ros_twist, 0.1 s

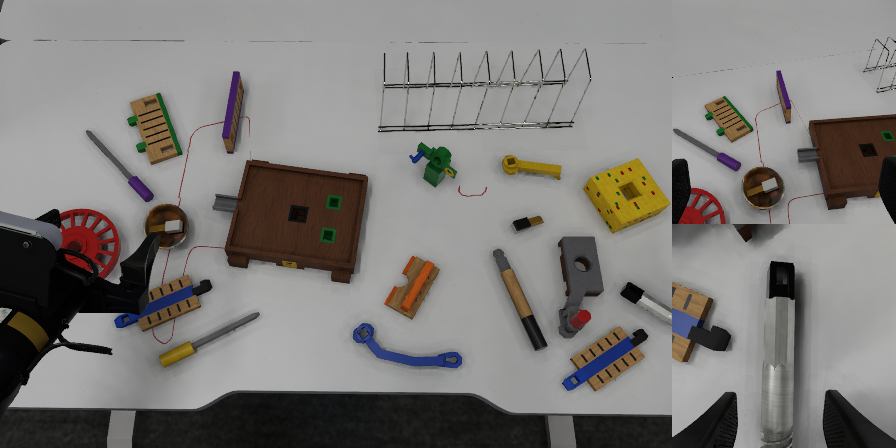R 243 -473 43, 10 40 -91, 80 -58 -16, 46. L 252 240 251, 86 -21 -46, -24 -97 -1, 101. Camera -7 -10 853, 42 1 -91, 2 -100 -1

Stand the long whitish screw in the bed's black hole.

right_twist: {linear: {x: 0.004, y: 0.009, z: -0.018}, angular: {x: 0.00, y: 0.00, z: 0.00}}
right_gripper: {position: 0.046}
left_twist: {linear: {x: 0.000, y: 0.000, z: 0.000}, angular: {x: 0.00, y: 0.00, z: 0.00}}
left_gripper: {position: 0.101}
